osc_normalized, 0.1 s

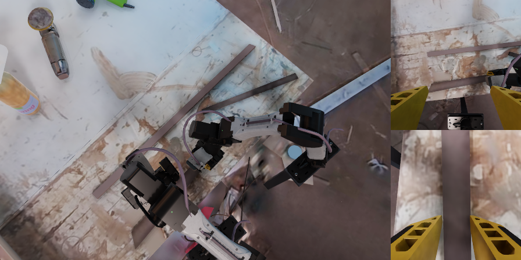R 250 87 17, -8 50 -86, 99 16 0, 38. L 273 269 317, 49 0 -87, 0 -100 0, 91. Camera 93 246 1276, 20 -17 -97, -64 -77 0

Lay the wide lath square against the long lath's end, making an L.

[-0.002, -0.002, 0.056, -0.014, 0.016, 0.000, 1.00, 0.000, 0.000, 0.000, 0.000, 0.000, 0.000, -0.97]
